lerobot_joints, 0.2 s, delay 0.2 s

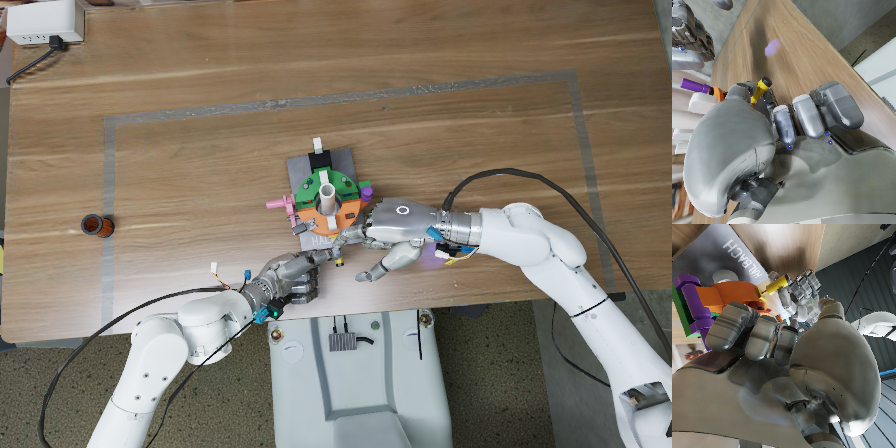R joints -42 -44 -32 -89 -1 41 36, 393 -2 143, -39 62 -68, -80 -59 -7, 45, tips -59 -133 237, -57 -187 236, -27 -142 136, -6 -143 132, 16 -145 128. L joints 57 41 18 -113 -91 58 29, 416 18 73, 10 -99 -1, 2 2 -100, 12, tips -44 158 223, -44 179 224, -21 153 128, -1 156 123, 20 157 118. Camera 347 29 888, 16 -2 -99, -11 -99 0
{"right_j1.pos": -42.4, "right_j2.pos": -44.1, "right_j3.pos": -31.8, "right_j4.pos": -89.5, "right_j5.pos": -1.0, "right_j6.pos": 40.7, "right_j7.pos": 35.8, "right_grip.pos": 46, "right_thumb_x.pos": -59.2, "right_thumb_y.pos": -133.1, "right_thumb_z.pos": 237.2, "right_index_x.pos": -57.1, "right_index_y.pos": -186.8, "right_index_z.pos": 235.9, "right_middle_x.pos": -26.6, "right_middle_y.pos": -141.8, "right_middle_z.pos": 136.5, "right_ring_x.pos": -5.6, "right_ring_y.pos": -143.4, "right_ring_z.pos": 132.0, "right_little_x.pos": 15.9, "right_little_y.pos": -145.1, "right_little_z.pos": 128.3, "left_j1.pos": 56.5, "left_j2.pos": 41.4, "left_j3.pos": 18.4, "left_j4.pos": -113.4, "left_j5.pos": -90.7, "left_j6.pos": 57.9, "left_j7.pos": 29.2, "left_grip.pos": 13, "left_thumb_x.pos": -44.3, "left_thumb_y.pos": 158.3, "left_thumb_z.pos": 222.7, "left_index_x.pos": -44.2, "left_index_y.pos": 179.0, "left_index_z.pos": 224.4, "left_middle_x.pos": -21.5, "left_middle_y.pos": 153.3, "left_middle_z.pos": 127.7, "left_ring_x.pos": -0.5, "left_ring_y.pos": 155.8, "left_ring_z.pos": 122.9, "left_little_x.pos": 20.3, "left_little_y.pos": 157.1, "left_little_z.pos": 118.2}

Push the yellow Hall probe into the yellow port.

{"right_j1.pos": -42.4, "right_j2.pos": -44.1, "right_j3.pos": -31.8, "right_j4.pos": -89.5, "right_j5.pos": -1.0, "right_j6.pos": 40.7, "right_j7.pos": 35.8, "right_grip.pos": 50, "right_thumb_x.pos": -58.9, "right_thumb_y.pos": -133.9, "right_thumb_z.pos": 237.1, "right_index_x.pos": -57.0, "right_index_y.pos": -186.6, "right_index_z.pos": 235.9, "right_middle_x.pos": -26.6, "right_middle_y.pos": -141.8, "right_middle_z.pos": 136.5, "right_ring_x.pos": -5.6, "right_ring_y.pos": -143.4, "right_ring_z.pos": 132.0, "right_little_x.pos": 15.9, "right_little_y.pos": -145.1, "right_little_z.pos": 128.3, "left_j1.pos": 54.8, "left_j2.pos": 40.8, "left_j3.pos": 18.9, "left_j4.pos": -111.7, "left_j5.pos": -90.5, "left_j6.pos": 58.3, "left_j7.pos": 28.9, "left_grip.pos": 0, "left_thumb_x.pos": -44.3, "left_thumb_y.pos": 158.2, "left_thumb_z.pos": 222.8, "left_index_x.pos": -44.2, "left_index_y.pos": 179.0, "left_index_z.pos": 224.4, "left_middle_x.pos": -21.5, "left_middle_y.pos": 153.3, "left_middle_z.pos": 127.7, "left_ring_x.pos": -0.5, "left_ring_y.pos": 155.8, "left_ring_z.pos": 123.0, "left_little_x.pos": 20.3, "left_little_y.pos": 157.1, "left_little_z.pos": 118.2}
